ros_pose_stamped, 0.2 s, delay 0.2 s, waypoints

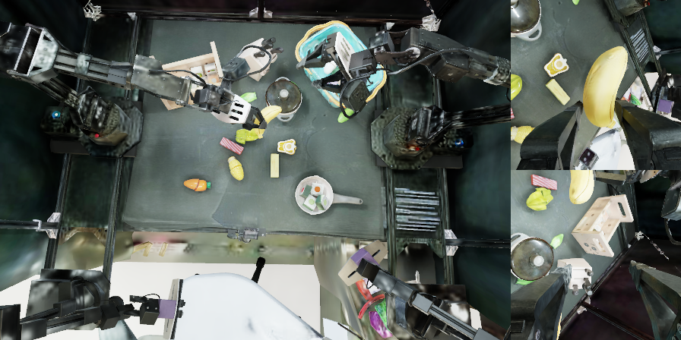R 45 -115 329, 1 77 -64, 25 62 75, 58. L -49 -7 247, 0 -73 -69, -44 -62 65, 29. Camera -317 -1 994, 20 0 -98, 4 -100 1
right_pose: {position: {x: 0.0447, y: -0.1148, z: 0.3295}, orientation: {x: -0.117, y: -0.897, z: -0.423, w: 0.048}}
right_gripper: {position: 0.0578}
left_pose: {position: {x: -0.0490, y: -0.0069, z: 0.2474}, orientation: {x: 0.895, y: -0.207, z: 0.088, w: 0.385}}
left_gripper: {position: 0.0288}

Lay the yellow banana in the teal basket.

right_pose: {position: {x: 0.0316, y: -0.0723, z: 0.3227}, orientation: {x: -0.033, y: -0.886, z: -0.462, w: 0.021}}
left_pose: {position: {x: -0.0006, y: 0.0017, z: 0.2860}, orientation: {x: 0.881, y: -0.108, z: 0.058, w: 0.457}}
left_gripper: {position: 0.0163}
